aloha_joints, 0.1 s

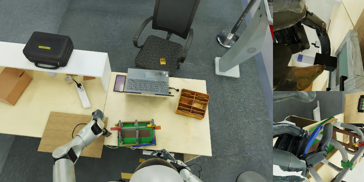R joints -6 -29 45 -98 1 -1 -21, 214 -60 167, -21 97 -15, 94 25 25, 38, tips 26 106 128, 18 150 137, 2 107 74, -19 110 78, -39 109 74. L joints -54 27 -68 -64 -68 -36 10, 475 344 42, 8 71 -70, -95 27 17, 15, tips 56 -117 111, 56 -140 128, 28 -105 68, 7 -114 72, -12 -119 68. Camera 74 43 1320, 46 1 -89, 5 -100 1
[-0.949, 0.469, -1.191, -1.116, -1.193, -0.634, 0.171, 0.16, 0.056, -0.117, 0.111, 0.056, -0.140, 0.128, 0.028, -0.105, 0.068, 0.007, -0.114, 0.072, -0.012, -0.119, 0.068, -0.105, -0.499, 0.790, -1.707, 0.019, -0.019, -0.359, 0.41, 0.026, 0.106, 0.128, 0.018, 0.150, 0.137, 0.002, 0.107, 0.074, -0.019, 0.110, 0.078, -0.039, 0.109, 0.074]

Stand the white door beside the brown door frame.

[-0.979, 0.534, -1.159, -1.269, -1.165, -0.747, 0.173, 0.00, 0.056, -0.117, 0.111, 0.056, -0.140, 0.128, 0.028, -0.105, 0.068, 0.007, -0.114, 0.072, -0.012, -0.119, 0.068, -0.105, -0.499, 0.790, -1.707, 0.019, -0.019, -0.359, 0.44, 0.026, 0.106, 0.128, 0.018, 0.149, 0.137, 0.002, 0.107, 0.074, -0.019, 0.110, 0.078, -0.039, 0.109, 0.074]
